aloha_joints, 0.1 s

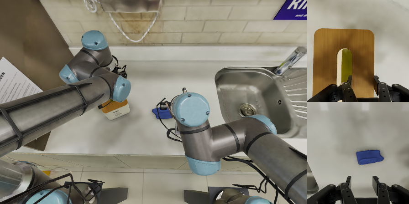R joints 108 -105 139 -150 -99 17, 373 -85 173, 47 -1 -88, 1 100 0, 50. L joints 63 -80 117 -129 -89 -235, 503 201 95, 4 -1 -100, 47 -88 3, 47. Camera 80 -9 755, 47 3 -88, 3 -100 -2
[1.104, -1.403, 2.041, -2.244, -1.562, -4.101, 0.54, 1.892, -1.830, 2.422, -2.626, -1.729, 0.295, 0.57]

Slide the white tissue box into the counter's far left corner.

[1.148, -1.369, 1.993, -2.229, -1.560, -4.171, 0.08, 1.892, -1.830, 2.422, -2.626, -1.729, 0.295, 0.57]
